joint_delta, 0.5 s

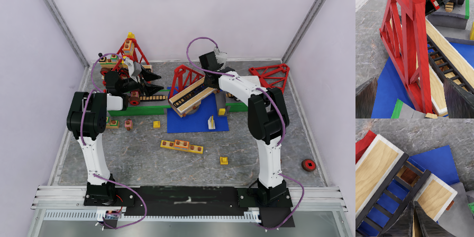R joints 24 125 99 -25 27 32, 519 -135 89, 70 -18 -69, -28 -96 -4, 0. L joints -3 123 66 74 71 -15, 464 114 165, 25 -96 9, -97 -26 0, 60. Camera -110 4 850, 49 3 -87, 1 -100 -3

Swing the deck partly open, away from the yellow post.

R507564560487497490500 L500500500500500500501
